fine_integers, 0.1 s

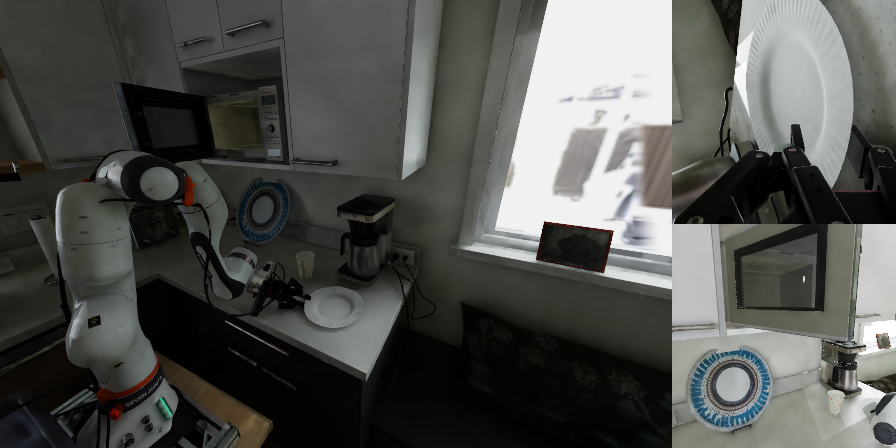R 475 -207 33, 41 -80 -44, -20 39 -90, 37. Camera -152 -677 648, 82 44 -36, 47 -89 -2
47549,-20681,3267,-5783,24029,-14968,3682

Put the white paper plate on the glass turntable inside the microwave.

47890,-21530,2989,-5798,24130,-14863,3634
